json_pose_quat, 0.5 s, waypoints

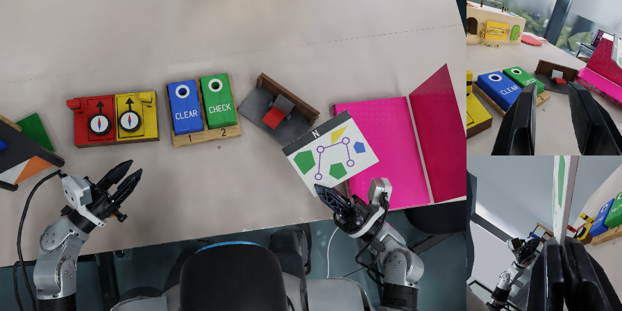R 188 -166 133, 66 71 27, 52 -17 -84, 3. L 248 160 166, 67 -75 3, -71 -62 34, 24. Camera 81 0 921, 22 -2 -97, -10 -100 0
{"right": {"position": [0.188, -0.166, 0.133], "rotation": [0.641, -0.602, 0.070, -0.472], "gripper": 0.003}, "left": {"position": [0.248, 0.160, 0.166], "rotation": [0.403, 0.676, -0.170, 0.593], "gripper": 0.024}}

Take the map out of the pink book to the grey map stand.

{"right": {"position": [0.220, -0.104, 0.150], "rotation": [0.645, -0.580, -0.140, -0.477], "gripper": 0.000}, "left": {"position": [0.249, 0.064, 0.157], "rotation": [0.613, 0.590, -0.282, 0.444], "gripper": 0.023}}
